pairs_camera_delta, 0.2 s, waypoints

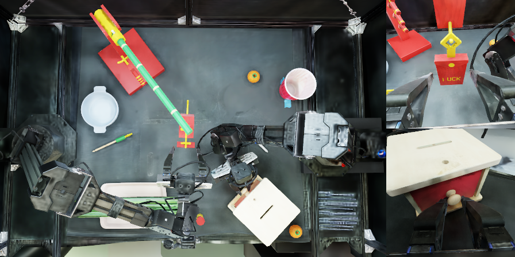R 164 200 944, 39 86 32, -90 43 -6, 22. L -22 64 847, 4 -91 41, 100 5 1, 62. Camera 1005, 2 -6 -100

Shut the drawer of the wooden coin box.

R: position x=+0 y=+0 z=+0 rotation rx=+0.0 ry=+0.0 rz=+0.1 grip=-22 | L: rotation rx=+0.0 ry=+0.1 rz=+0.1 grip=+1
